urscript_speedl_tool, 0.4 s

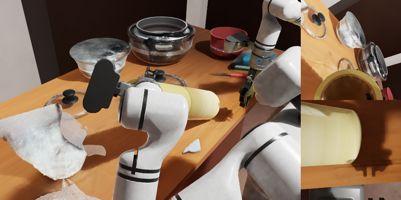R 311 547 807, -11 99 0, 68 7 73, 13. L -13 364 624, -3 41 91, 36 -85 39, 17. Camera 630, 0 55 83, 100 0 0

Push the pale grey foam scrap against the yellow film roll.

speedl(in_tool([-0.029, -0.107, 0.031, -0.01, -0.05, 0.01]), a=5) # right
rq_move(207) # right
speedl(in_tool([0.014, -0.102, -0.014, -0.22, 0.00, -0.16]), a=5) # left
rq_move(255) # left
